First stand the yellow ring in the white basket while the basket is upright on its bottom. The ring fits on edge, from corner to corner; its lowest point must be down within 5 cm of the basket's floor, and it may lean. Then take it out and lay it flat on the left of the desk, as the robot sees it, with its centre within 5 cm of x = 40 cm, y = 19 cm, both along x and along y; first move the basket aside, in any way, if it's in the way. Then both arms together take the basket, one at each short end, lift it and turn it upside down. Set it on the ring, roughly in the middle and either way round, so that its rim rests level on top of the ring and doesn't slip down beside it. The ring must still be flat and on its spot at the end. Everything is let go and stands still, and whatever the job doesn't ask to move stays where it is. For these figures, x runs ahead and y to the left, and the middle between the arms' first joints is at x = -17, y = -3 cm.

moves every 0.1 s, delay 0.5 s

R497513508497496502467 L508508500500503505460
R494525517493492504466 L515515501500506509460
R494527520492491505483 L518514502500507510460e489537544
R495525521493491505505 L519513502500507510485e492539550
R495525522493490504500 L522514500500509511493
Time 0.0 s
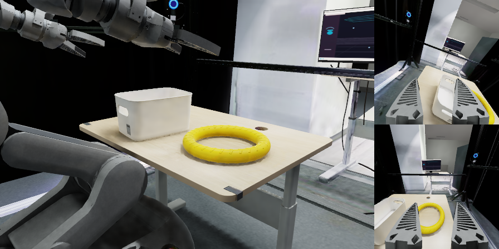C517 R509508435570535563567498426119e375471340 L418512529568536563573468440118e311471407

R495525521493491504500 L521512501501508510500
R495526521493491504500 L521512504501507509500
R495527523493490505500 L521514504500507510500
R495526522493491505500 L519515504500506509500
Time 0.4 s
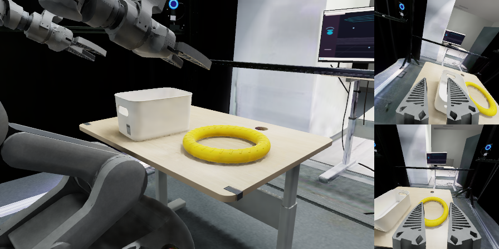C517 R507518440561544565574496433084e383480339 L422518529567545558572475436063e309481417

R495525522493491504500 L521514507501506508500e520522548
R495527523492490505500 L521518508501505508500e508512553
R496526521493491505500 L520518509501505507500
R498525522494492504500 L517520514501503507500
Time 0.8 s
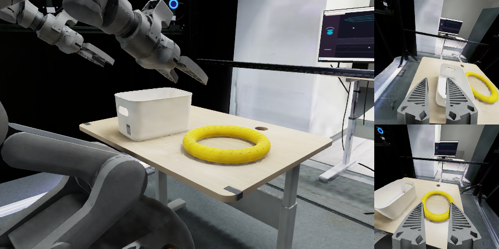C517 R504529448550555567582495443084e397492340 L430525529566555551568485428059e313495436

R497527522494492504500 L520522516501503506500e511502544
R498526521494492503500 L521521514501503504500
R501525521495494502500 L513511509
R502527522496495502500 L504502505
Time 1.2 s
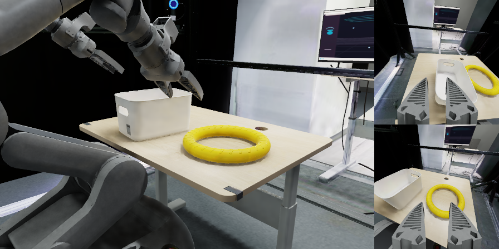C517 R501542457535567566590497456084e417503346 L439533531563563545563492423059e320504457

R503526521496496502500e528505515 Le494495511
R504514514498497501500e521503509 Le492493514
R507510511 L499501503
R504512512499499500500 L498501502
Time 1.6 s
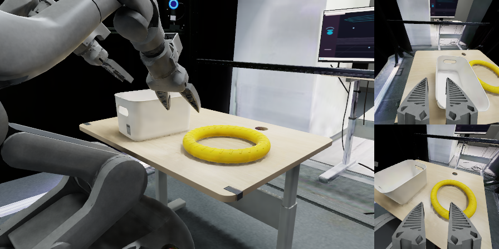C517 R499553465525573563594498466084e430508351 L446541535561566544561497421059e323504471

R504513511
R506509509 Le490489517
R504507508 Le488487521
R503505507500499500500 L498501502
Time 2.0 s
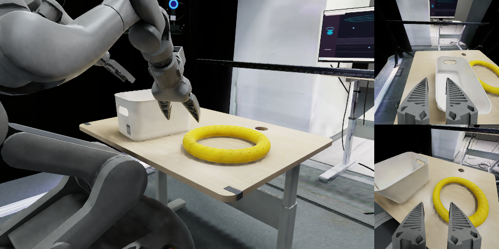C517 R500562471520576562595499470084e437510356 L446541535561566544561497421059e321503475

R503504506 L501501498
R502504505 L501501498e492489517
R501504505 Le490486520
R502504505 L498501502
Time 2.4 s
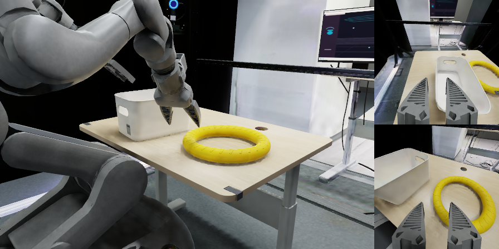C517 R500566475520577561595499470084e439510358 L446540536561566544561497421059e320501477

R502503505
R502502504
R502500502e506499500 Le495491512
R502499501e506499499 Le496492511
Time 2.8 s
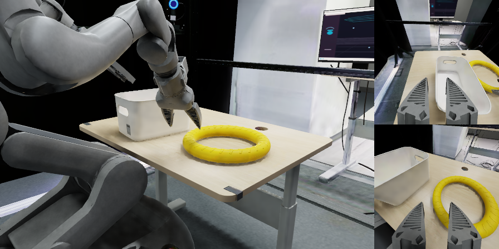C517 R501568476519577561596499471084e440510360 L446540536561566544561497421059e317499480

hold
hold
hold
hold
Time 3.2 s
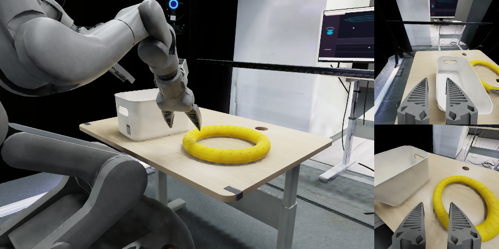C517 R501569477519577561596499471084e440511360 L446541535561566544561496421060e316497483

hold
hold
hold
hold
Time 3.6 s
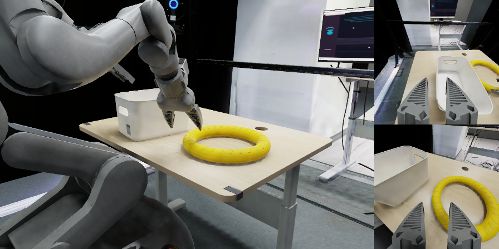C517 R502569477519577561596499471084e441510360 L446541536561566544561497421060e315495484

hold
R503512509 L505512503
R505522517 L510523506
R508523518 L510524509
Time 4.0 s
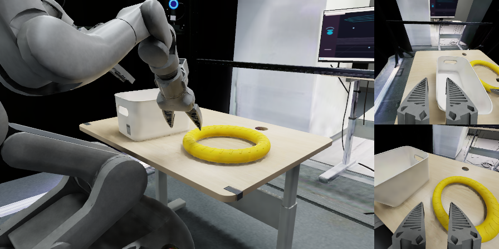C517 R501569477519577561596499471084e441510360 L446541536561566544561497421060e315495485

R507512511 L506513508
R506510509 L505510506
R505511510 L506511505
R505511510 L506511505
R506508508 L505508506
R505506506 L504506505
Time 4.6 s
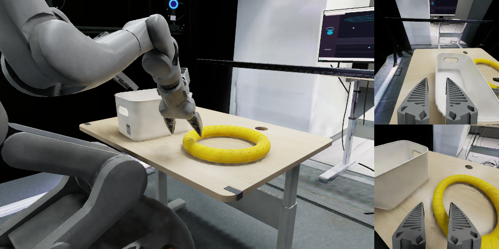C517 R502577483519577561596500471084e442511364 L449549537561567543561496421060e316495487

R504505505 L503505504
R503504504 L503504503
R503504504 L503503503
R503504504 L503503504
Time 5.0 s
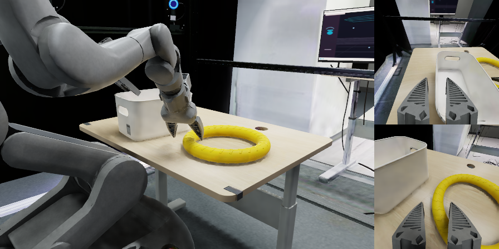C517 R503581487519577561596500471084e443512367 L451554538561567543561496421060e317495488

R503504504 L503503504
R503503503 L502502503
R502501501 L502500502
L501499502
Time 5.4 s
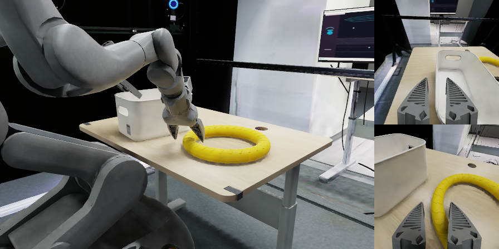C517 R504583488519577561596500471084e443512369 L452556539561567543561496421060e318495488

Re504499500 L501499502
Re504499500 L501499502
L501499502
L501499501
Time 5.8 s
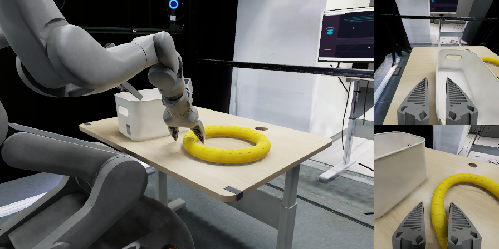C517 R504585489519577561596500471084e444512370 L452558540561567544561496421060e318496489

hold
hold
R500500501500500501460 L500499500499500500460
R500500501500500501460 L500499500499500500460
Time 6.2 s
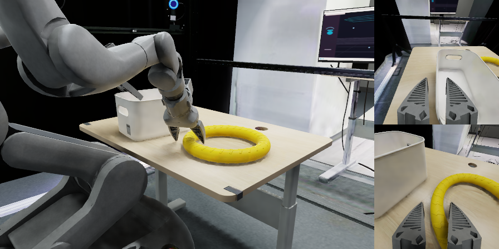C517 R505585489519577561596499471084e444512369 L452558540561566544561497421060e319496489

R500501499499500500460 L499500500500500500460
R500502498499500500460 L499500500500500500484
R500501499500500500466
R500501499500500500466
R500501499500500500466
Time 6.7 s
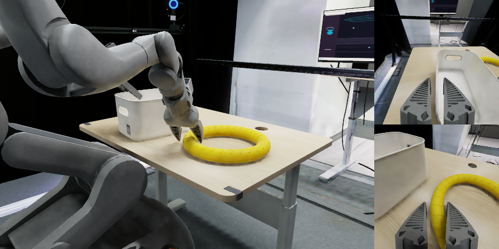C517 R505584490519577561596499471054e444512369 L453557540561566543561496421029e319496489

hold
hold
hold
hold
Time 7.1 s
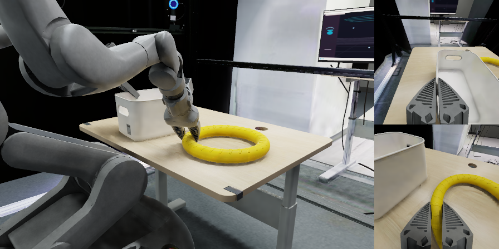C517 R505584490519577561596499471035e445512370 L452557540561566543561496421004e319496489

R500486500501501503490 L500496500
R500471500503502505490 L500491500
R499466502504501505490 L501490500
R497465503505502507490 L506492503500505499496
R497463503506503509490 L509494505500510499496
R497470504506502507490 L506497507501508500496
R496470505507502509490 L506497508501509500496
R496465504508504512490 L509496508500511500496
R497472504506503509490 L507496510501508500496
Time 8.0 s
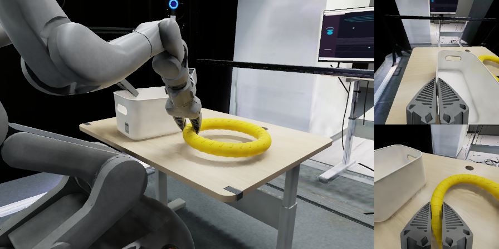C517 R506574489515576564594508468035e446512370 L453555539562567541559496419004e318494491

R495469507507502508490e505500508 L507496510501507499496
R496463507508503510490e507499509 L509497508501510499496
R500467505507503508490 L507497509501508500496
R497467507507503508490 L507497509501508500496
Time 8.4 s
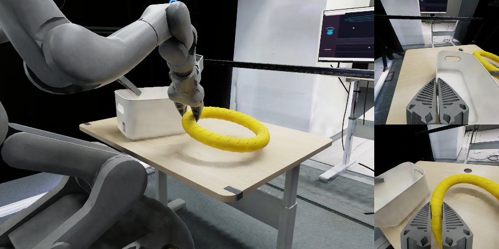C517 R505562489508571570590524465035e446512372 L455555541567567531546496411004e317489498

R496463508507503510490 L508498507501509499496
R499466506506504509490e521495494 L508498509501509499496
R501466505506504508490 L508498509501508499496
R499463507506504509490 L508497509501509499496
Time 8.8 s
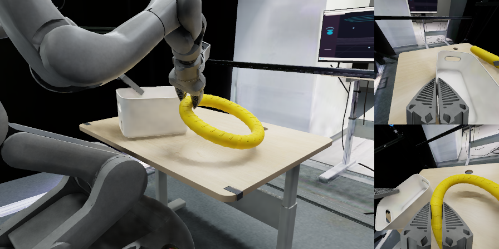C517 R504551490502565576585539464035e449512375 L457554543570567524536496407004e317482505

R495462509507503509490e509498505 L508497508501509499496
R496462509507503509490e506498504 L506498508501505500496
R498462508507504509490 L504500506
R497461509507504509490 L502502503
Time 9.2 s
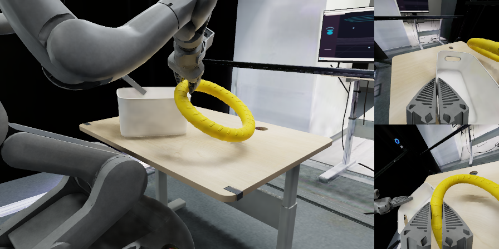C517 R501539492497559581578552465035e453511374 L460555544572567516525495403004e319478510

R498474507505503506490e508497487 L501502501
R499474507505503506490e511495479 L501502500
R496469506505503508490 L502503500
R494464507506503509490 L502504500
